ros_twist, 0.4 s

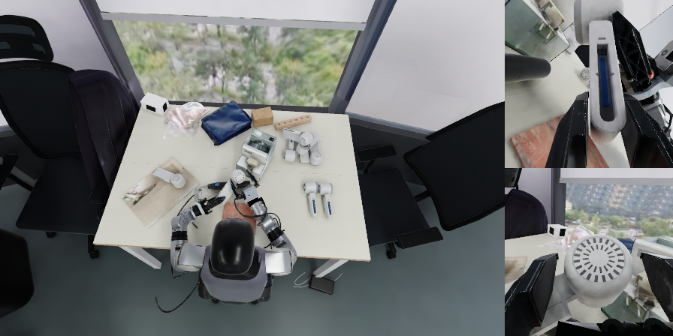R 355 15 154, 83 53 17, 52 -85 11, 70. L 282 83 98, 51 -85 11, -56 -23 80, 20. Camera -177 -44 1176, 49 1 -87, 6 -100 2

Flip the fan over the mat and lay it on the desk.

right_twist: {linear: {x: 0.000, y: 0.001, z: -0.001}, angular: {x: 0.01, y: 0.01, z: 0.01}}
right_gripper: {position: 0.017}
left_twist: {linear: {x: 0.000, y: 0.000, z: 0.000}, angular: {x: 0.00, y: 0.00, z: 0.00}}
left_gripper: {position: 0.000}
